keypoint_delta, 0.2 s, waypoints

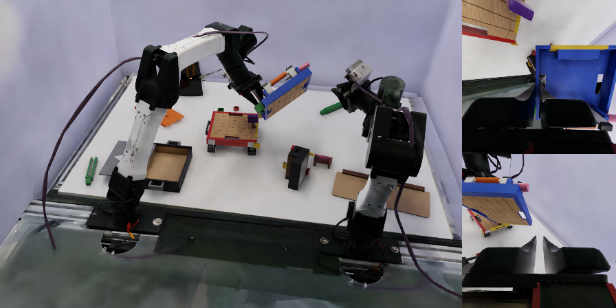R 305 611 1042, -58 -10 81, 75 -44 49, 14. L 92 675 1040, 50 86 -8, 81 -43 40, 6. Camera 863, 0 63 77, 100 0 0

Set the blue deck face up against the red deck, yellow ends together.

R496486509497466492488463482 L524484508527478498540478502
